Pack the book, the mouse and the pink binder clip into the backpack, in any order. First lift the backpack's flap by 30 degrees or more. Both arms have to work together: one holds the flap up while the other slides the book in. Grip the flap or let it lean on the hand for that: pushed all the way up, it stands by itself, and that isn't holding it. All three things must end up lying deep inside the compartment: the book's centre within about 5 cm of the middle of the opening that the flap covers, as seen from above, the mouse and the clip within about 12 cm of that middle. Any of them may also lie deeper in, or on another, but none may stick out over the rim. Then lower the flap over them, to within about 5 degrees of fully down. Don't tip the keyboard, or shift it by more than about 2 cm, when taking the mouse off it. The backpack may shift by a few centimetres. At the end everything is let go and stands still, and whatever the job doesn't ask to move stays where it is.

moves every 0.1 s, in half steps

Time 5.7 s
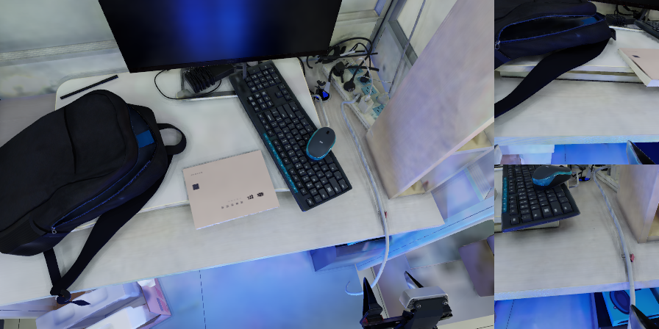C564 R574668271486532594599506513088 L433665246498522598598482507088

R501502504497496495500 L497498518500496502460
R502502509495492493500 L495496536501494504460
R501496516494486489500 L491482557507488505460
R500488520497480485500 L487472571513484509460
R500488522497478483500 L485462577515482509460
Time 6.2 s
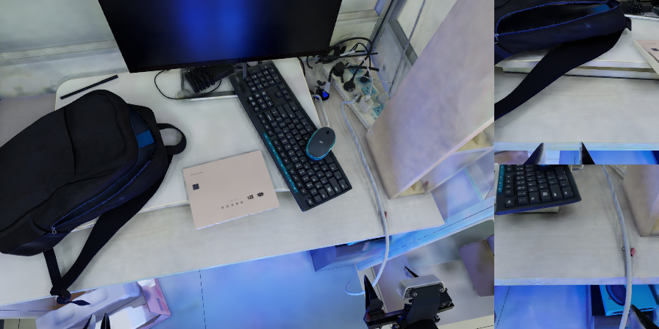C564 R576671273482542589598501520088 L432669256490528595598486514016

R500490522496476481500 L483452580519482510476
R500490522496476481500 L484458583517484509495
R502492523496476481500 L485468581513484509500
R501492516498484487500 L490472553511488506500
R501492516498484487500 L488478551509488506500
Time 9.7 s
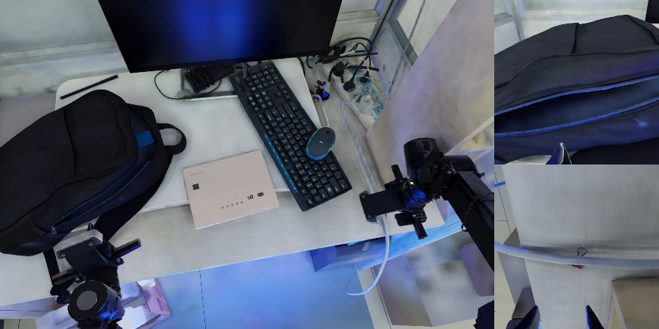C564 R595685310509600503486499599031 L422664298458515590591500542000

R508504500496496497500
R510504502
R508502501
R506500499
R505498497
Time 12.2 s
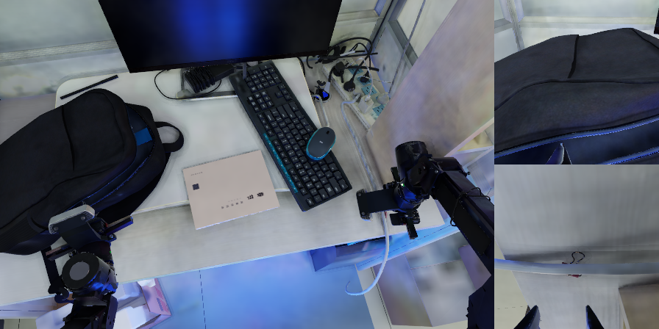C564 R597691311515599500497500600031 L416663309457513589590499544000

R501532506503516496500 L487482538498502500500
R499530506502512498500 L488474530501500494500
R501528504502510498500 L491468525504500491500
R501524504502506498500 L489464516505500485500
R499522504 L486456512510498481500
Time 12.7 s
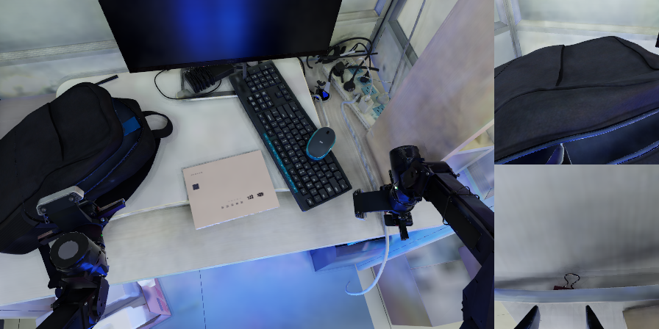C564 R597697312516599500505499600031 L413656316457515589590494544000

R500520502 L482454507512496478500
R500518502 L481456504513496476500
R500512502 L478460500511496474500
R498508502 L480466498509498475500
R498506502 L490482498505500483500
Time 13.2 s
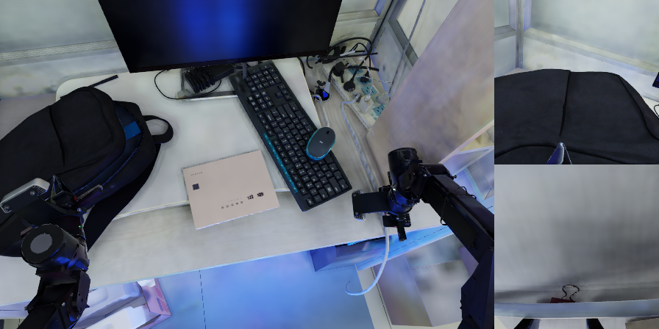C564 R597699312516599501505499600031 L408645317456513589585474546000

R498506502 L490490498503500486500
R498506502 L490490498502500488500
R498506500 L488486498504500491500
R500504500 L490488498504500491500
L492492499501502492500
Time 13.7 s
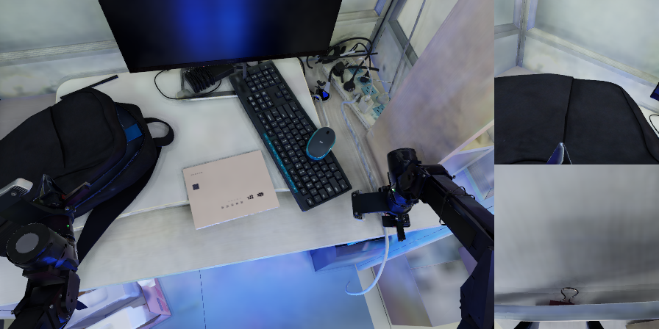C564 R597700312516599501506498600031 L405642316456513589582466546000

L492492499501502492500
L490490498501500492500
L494492499501500494500
L498496500
hold
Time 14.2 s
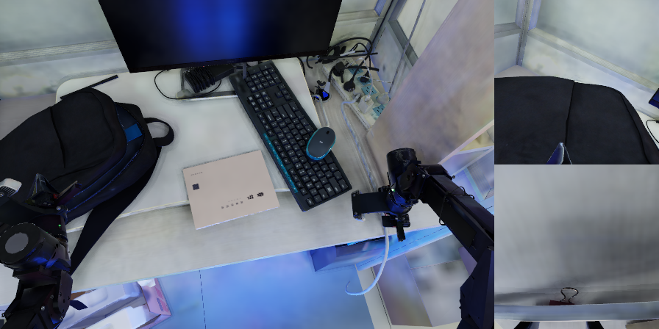C564 R597700312517599501506498600031 L403641316456514589581462545000

hold
hold
hold
hold
hold
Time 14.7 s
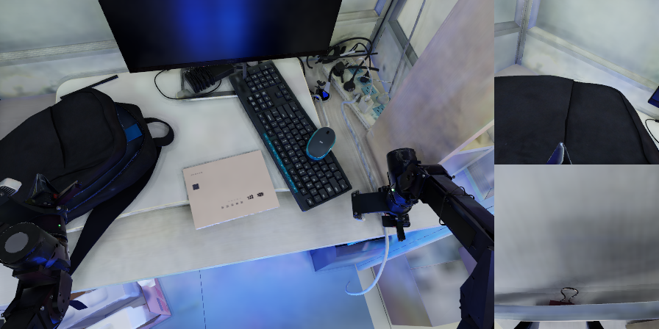C564 R597700312517599501506498600031 L403641316457514589581462545000

hold
R498502500500500500469 L505502493494500499500
R498502500500500500469 L513504486490500500500
R499500506502500500484 L529514477477500504500
R497500506502500502486 L540528471464500505500
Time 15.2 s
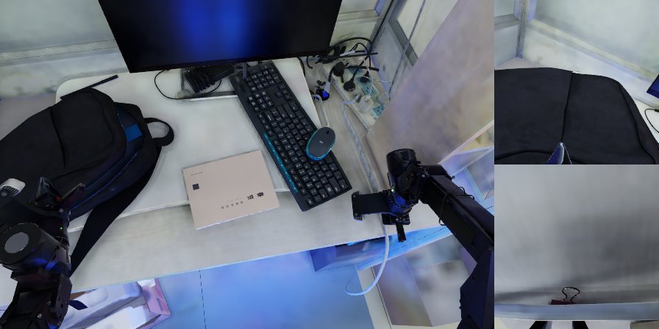C564 R597700312518598500506499600015 L407641313458522588581466547000

R497500506502500502486 L544546470456500508500
R497500506502500502486 L544552474454498508500
R497500506 L540560481454498508500
R497500506 L537562487453498509500
R502500502500498498490 L525568497453498509500
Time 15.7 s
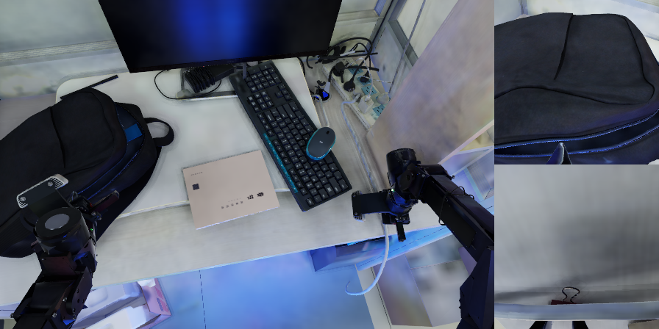C564 R598700312518598500506499600015 L419651310458548577583487554000

R506498501501496496490 L516572503453498509500
R515496497500490488490 L505556505464498507500
R521494496501486482490 L498542502474498507500
R528488493500484478490 L494524499485498505500
R532482490499482475490 L494512497491498504500
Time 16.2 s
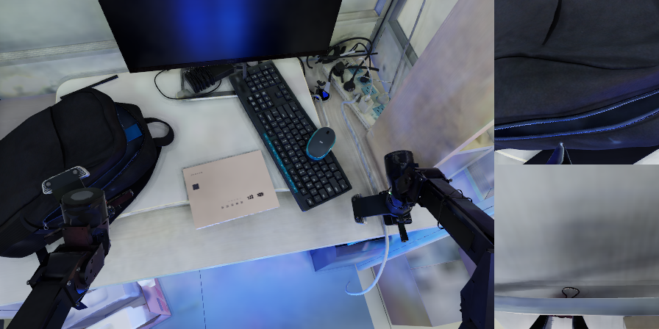C564 R600700312526596504498497600015 L420659311456561566584501555000

R521464484496480477490 L496508497
R509446485497478481490 L496508497
R496438491498482487490 L496510497
R492444490497486493490 L496508497
R492454488497490495490 L498506498
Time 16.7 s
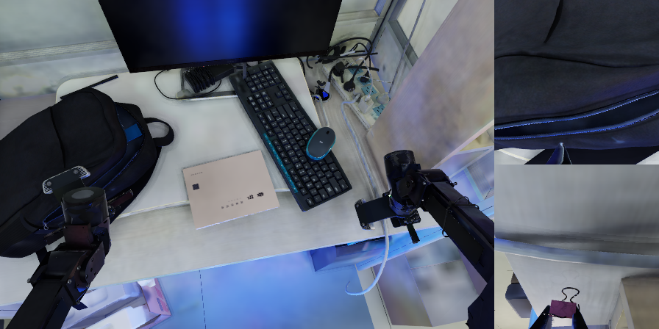C564 R601691311535594507485498599015 L420660311455562565583502555000

R496458491499492496490 L498504498
R495464493499494496490
R499474494
R500476492498496498490
R497472493
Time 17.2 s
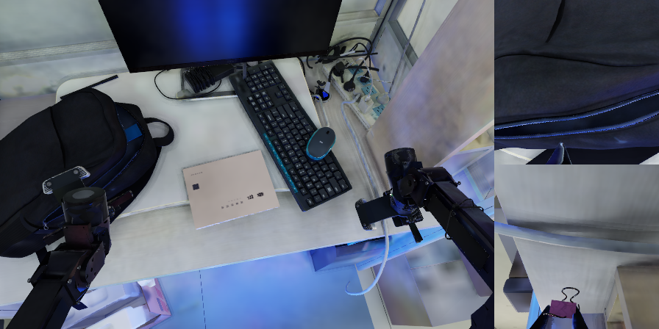C564 R600687310535593508482498598015 L419660311455562564583503555000

R497468493498494498490
R495470493498494498490
R498472491
R499478494
R501482494
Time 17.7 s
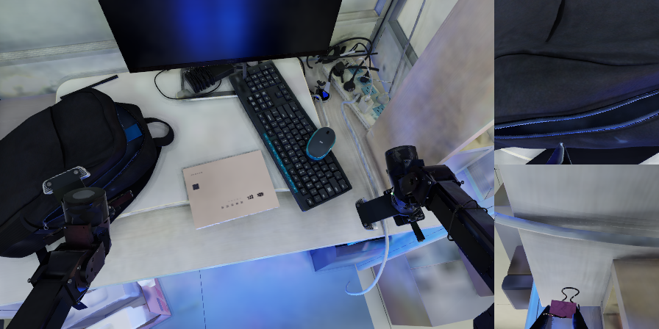C564 R599685310535593508480499598015 L419660311455562564583503555000

R501484494
R501484494
R501484494
R501488496
R500494498
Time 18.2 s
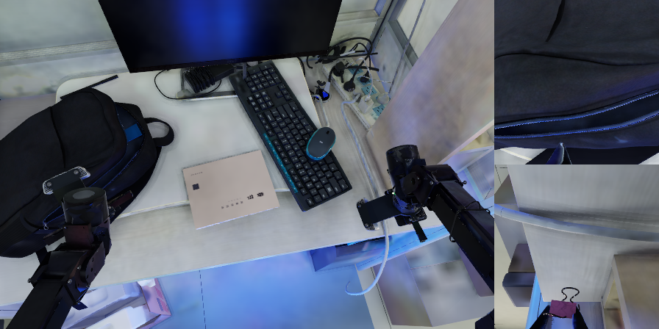C564 R599683310536593508480499598015 L419660311455562564583503555000

hold
hold
hold
R487488502502496502490 L497502506
R475476505503494507490 L494506509
R453470513504490511490 L493508517
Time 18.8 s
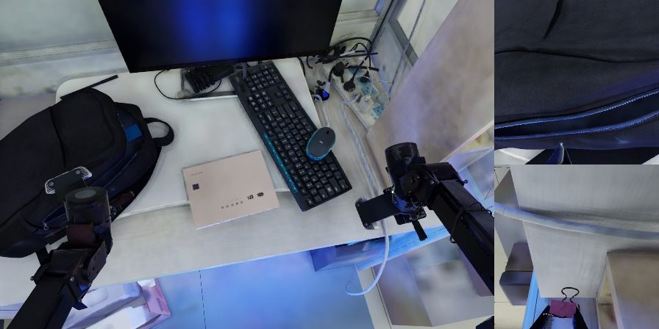C564 R597680311534593511477497597015 L419662311455562564583504555000

R436472516504490513490 L490506520
R428476513503488515490 L488506522504502499500
R426484512503490515490 L490506520
R426488514503492515490 L492504519
R423490518503492515490 L495506517
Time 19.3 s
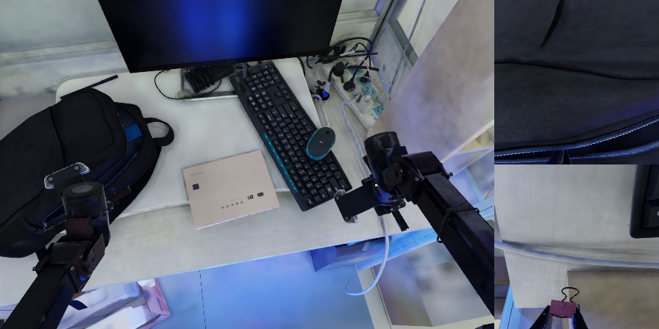C564 R580673315524595518467490594015 L416665315454561564583504555000

R447500512500494510490 L497502514
R447504510500494510490 L497502514
R436502514502492513490 L497502514
R421500518501490515490 L495506513
R441504511500494512490 L498504512
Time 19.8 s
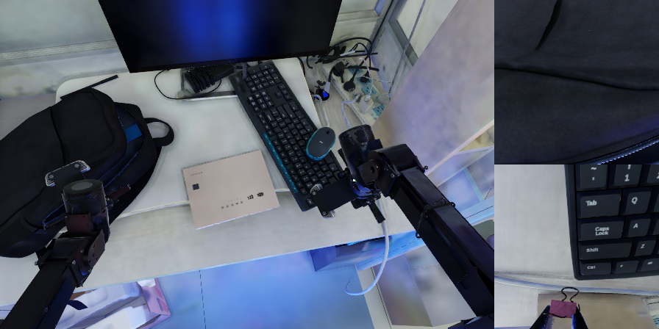C564 R565671319516596522460485591014 L415667317454561564583504555000

R445506510500496512490 L500502508
R434504514502494513490 L503502507
R423504520503490515490 L503504505
R439506513502492513490 L504504503
R444506514502494513490 L506502501
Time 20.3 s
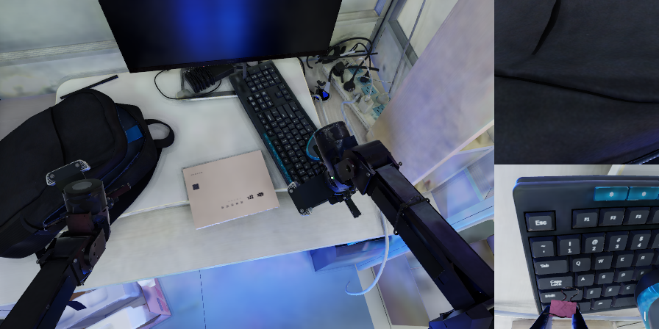C564 R552671322507596525455480587014 L415667318454561565583503555000

R435506518502494513490 L510504500
R421506522503490515490 L513506496
R439508511500492512490 L509504496
R441508513502494513490 L513504494
R433510518502494513490 L518506493
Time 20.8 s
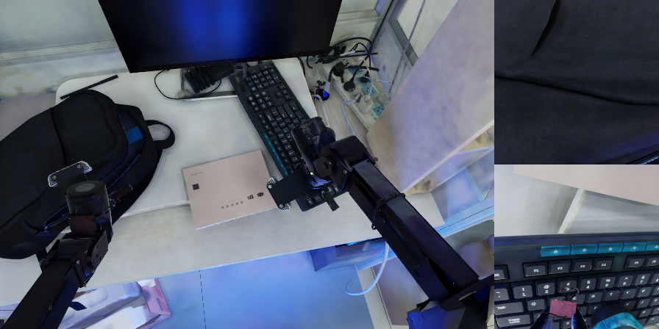C564 R539671326499596528451475584014 L415668318454560565583504556000

R421512520503490515490 L520506492
R439510511502492513490 L517504495
R440510515502494513490 L518506493497504495500
R431512521503492515490 L520508492497504495500
R425518518501490515490 L522508490497504495500
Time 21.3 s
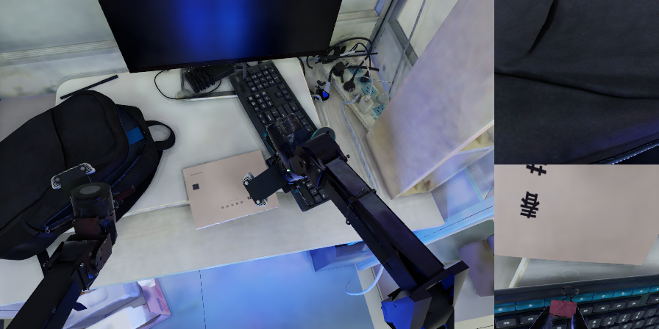C564 R525672330490594531448468579014 L417668317453559565583504556000

R439516511500492512490 L520508492497504495500
R453516509500494510490 L520510492497504495500
R459518511502496511490 L520510492495504495500
R460520509502496511490 L520512492495506495500
R462518507500496510490 L520512492495506495500
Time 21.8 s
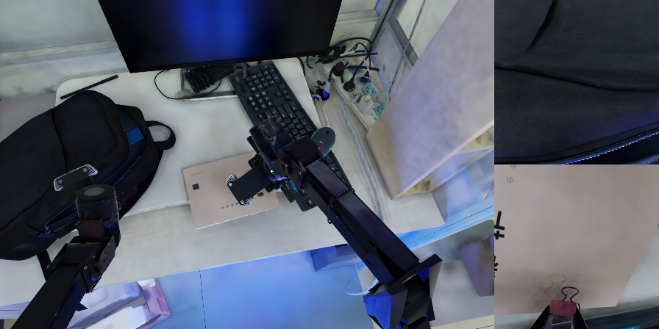C564 R513676332482593532445464575014 L418667316452559565582504557000

R468516506500496508490 L518512491494504497500
R476512508500496508490 L518512493494504497500
R476510508500498508490 L518512493495506495500
R481508504499498506490 L516512493495506495500
R481512503499498506490 L518514491495506495500
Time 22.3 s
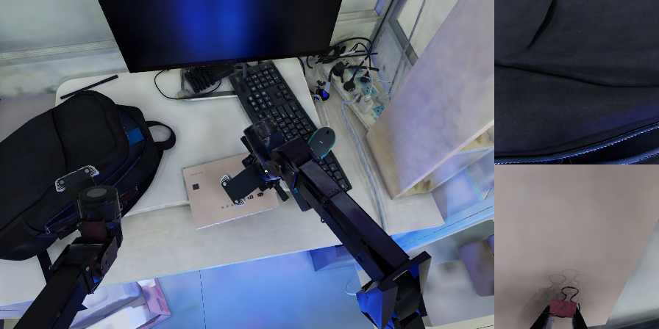C564 R510677334479592533444462574014 L419667315452558565582504557000

R482516501499496506490 L520514492495506495500
R481516503499496506490 L520514490495506495500
R485514501499498506518 L520514492493506495500
R490510500499498506518 L518516493493506495500
R491506502499498506513 L516516493493506495500
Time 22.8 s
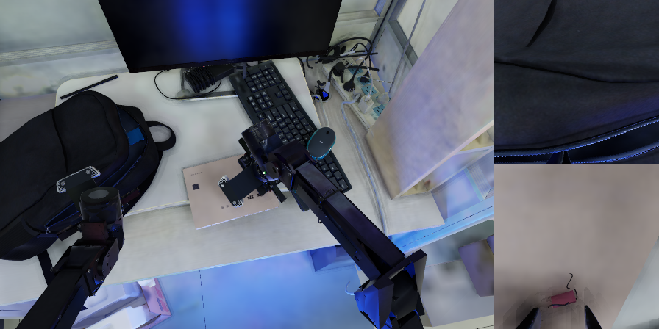C564 R508679334478592532444461573029 L420667315451558566582504557000

R491502502 L516514493493506495500
R491500502 L516516493493506495500
R496504501 L515516495493506495500
R498504502 L513514496495506495500
R500506500 L513514496495504495500
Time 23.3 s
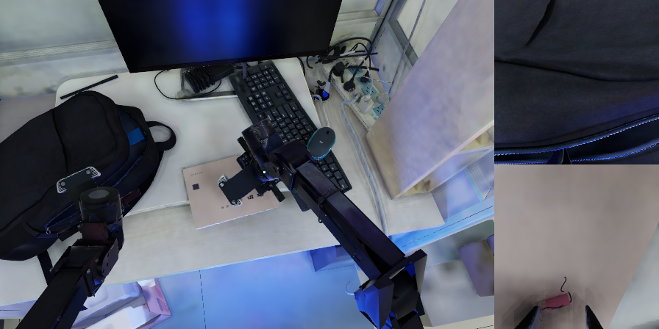C564 R507679334476592532445460573030 L420667315452559565582504557000

R500504500 L511512496494504497500
L511512498496504497500
L509512498
L509510498
L508510500
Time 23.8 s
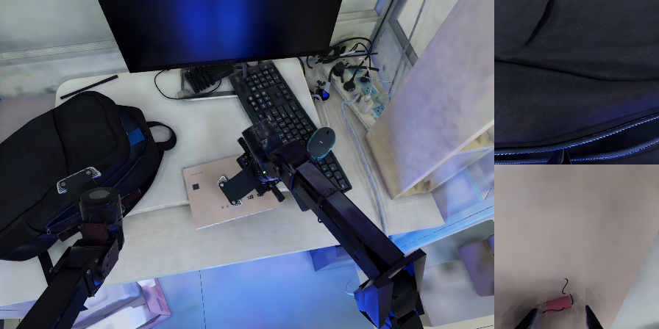C564 R507680334475592532445460573030 L421667314453559565582503557000

L506510499
L506510499
L506510499
L506510499
L506508499
L506508499
L506510499
L506510499
L506510499
R503492493504500503500 L509510498
R507482485509498508500 L511510496
R519468465517492516500 L514510490
R523454455526490523500 L515510487
R510456478523492521500 L510510490
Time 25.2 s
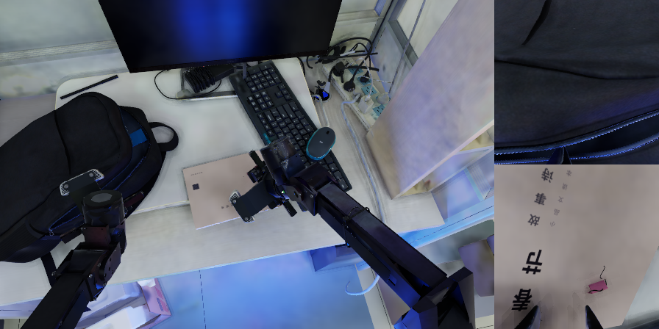C564 R512676326467586538446450567030 L423667313454559567583502555000

R510462480525492521500 L508510489
R525478456526490523500 L509510485
R522480461521492518500 L507510487
R518478471526492523529 L502508488
R525488456530490526529 L502508488
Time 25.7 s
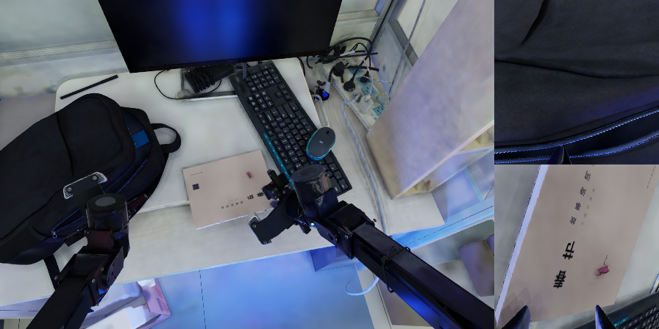C564 R518674315451573547451432555050 L425667312455559567584501555000

R521492463523490521515 L500508488
R520494471526492521500 L496502489
R526506462530490526500 L494496491
R519508467523490521500 L493496493
R511514486526490521500 L489490494499498504500
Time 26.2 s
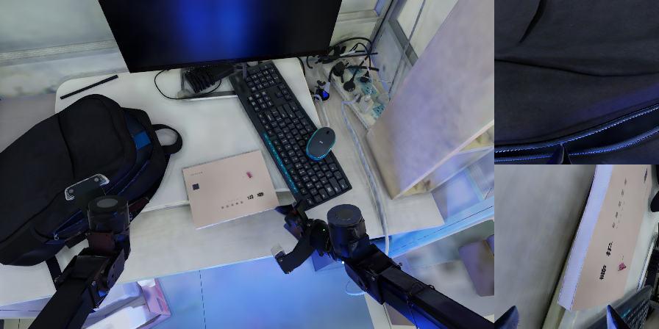C564 R524678305437557554460418540058 L426667311456561567584502554000

R507522495530490524500 L485482495503498507500
R507524495523492519500 L485482495505496507500
R499514508521494516500 L476482496518496512500
R493510517521494516500 L472480495527496517500
R496510511514496511500 L461452511533490519500
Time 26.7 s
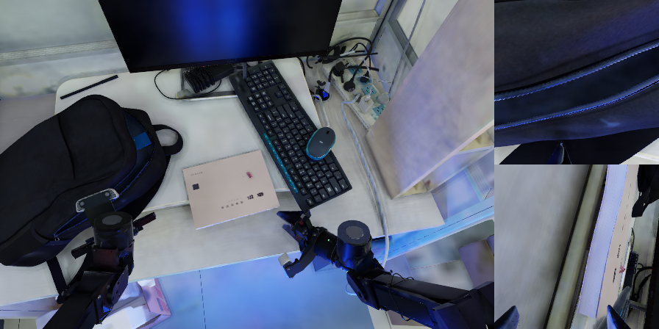C564 R525685306429541557468409526058 L429674306461563568588504547000

R497496506509498508500 L454428518547486521500
R498490502505498505500 L449432511554486525500
R500496500 L446440504556486527500
L448432506558486527500
L452432507547484519500
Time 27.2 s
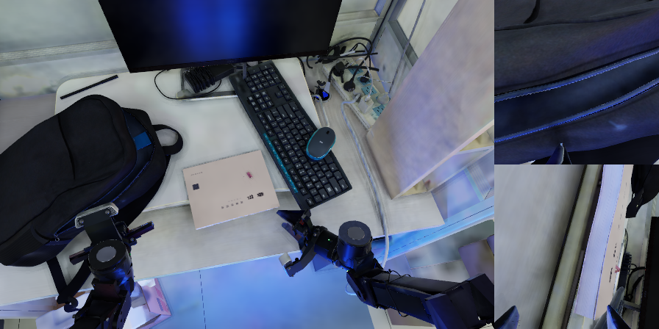C564 R525685307427537557471407523058 L426672306460537584591503542000

L453436503544484516500
L452442497547484519500
L456448496542484516500
L458442496540484514500
L458440496541484512500
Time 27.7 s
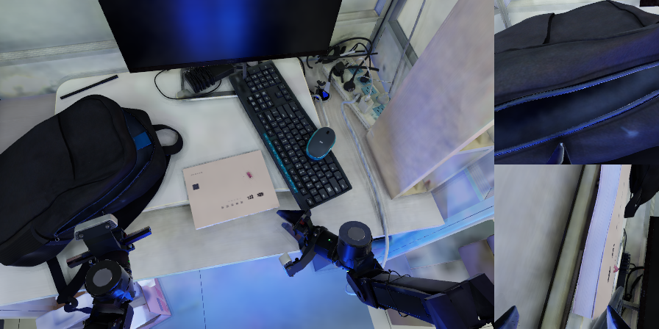C564 R525685307427537557471407522058 L424671306459516590591504541000

L458448494533484508500
L460448494526482505500
L464448497522482502500
L464454495518480499500
L464456495518480499500
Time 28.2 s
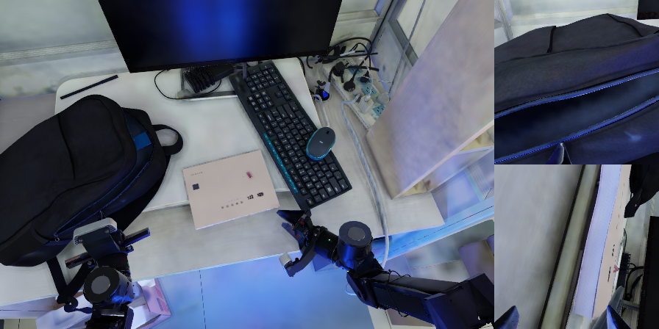C564 R525685307427537558471407522058 L423669306459510591591504541000

L462458495518480499500
L469464494514484501500
L480478496508490500500
L490488498504494501500
L494490499
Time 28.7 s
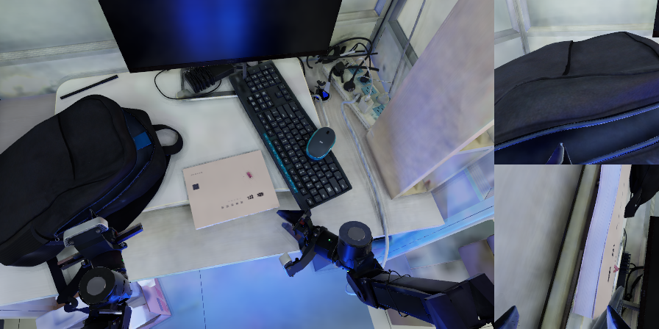C564 R525685307427537558471407523058 L420665306453505588589501546000

L496494499
hold
hold
hold
R493498505 L499500504
R486498510 L497500506
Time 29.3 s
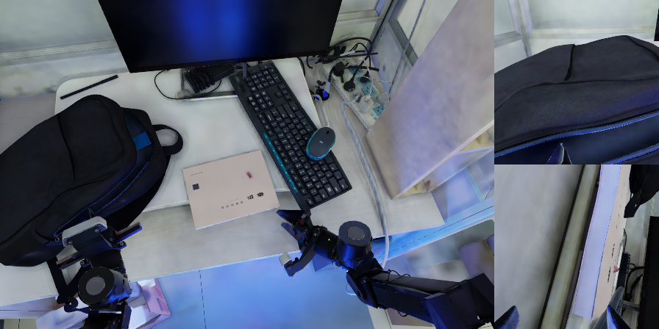C564 R524685307426536557471407522058 L419664306453503588588501547000

R469498523 L493502513500498498500
R461498531 L492506519
R459500535 L490508520500498498500
R461500533 L490508520500496498500
R473504523 L493504517
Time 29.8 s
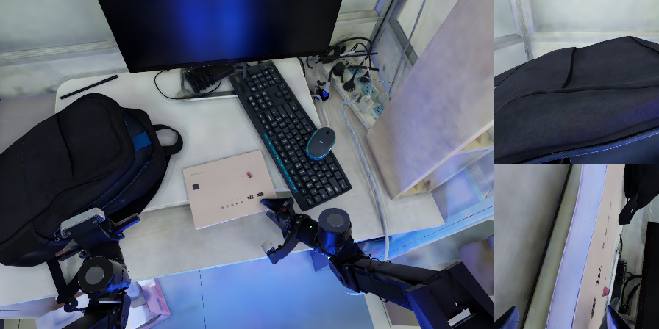C564 R516684313426536557471407522058 L417664310451502587587500549000

R485504515 L493498513
R496502509500502500460 L492492509
R499500506500502500460 L495488507
R499498504500502500460 L495480507503500496500
R502500502500502498474 L495474507505500493500
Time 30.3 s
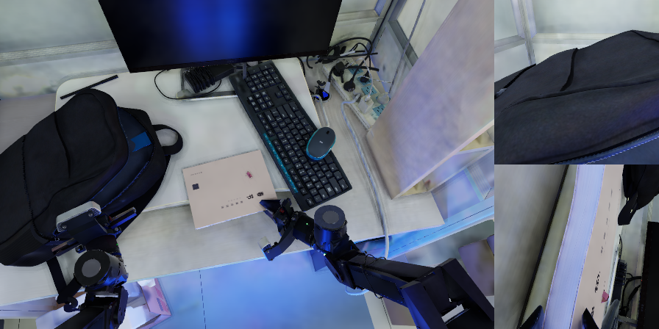C564 R514684315426535557472406522025 L416662312450503586587500550000

R502502502500502498475 L495470505506500491500
R502502502500502498475 L495470505506500489500
R502494502502502500490 L493470505507502487500
R500486500504500503490 L493472505507502487500
R498458502510500512490 L491472502507502485500
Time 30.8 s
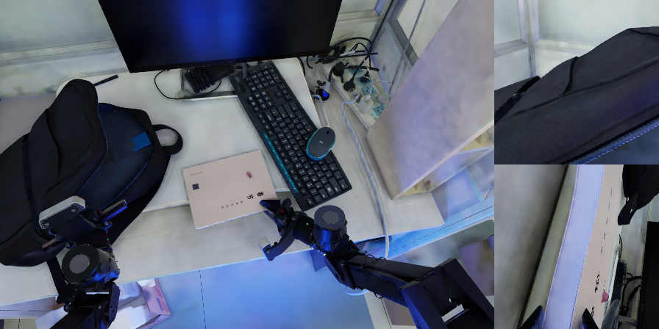C564 R514684315426535557473406522025 L414653313449502586586489551000

R497432504517500519490 L489470502507502483500
R495410507523500527490 L488472500510502481500
R490404508525500529479 L488472500510502481500
R491426504520498522482 L492484500505502487500
R489422504521498520483 L492486500504502489500
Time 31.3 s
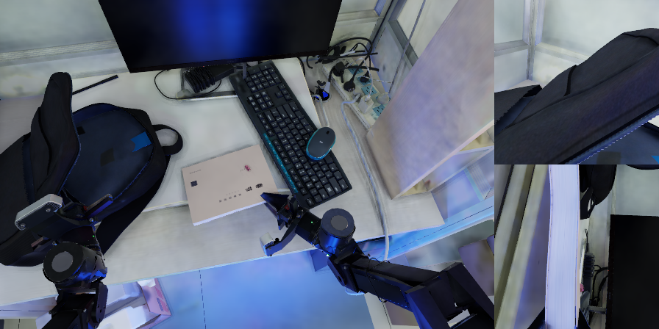C564 R513673316424520561486402514017 L411647312449502586583476550000

R487418506523496521484 L490488498504502489500
R486406508526496523484 L490486498504500491500
R488410508526496521490 L494490499503500494500
R489416506526496521490 L490488498503502493500
R489420504525496519490 L483480495506502489500
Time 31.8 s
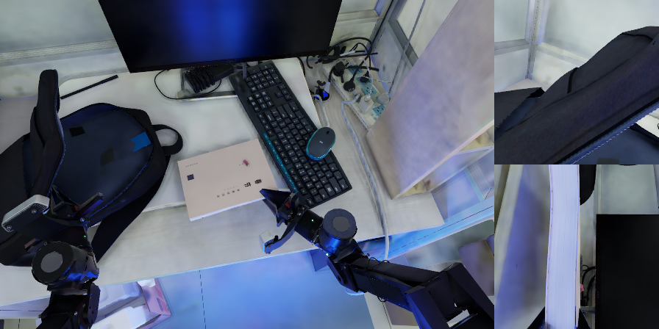C564 R512668317423512562493401510017 L408644311449503586581469549000

R489426504523496517490 L483480495506502489500
R491436502520498514490 L490484498506502491500
R494442501518498512490 L494490501503502493500
R493444503518498512490 L496490501503502493500
R495444503518498512490 L496490501503502494500
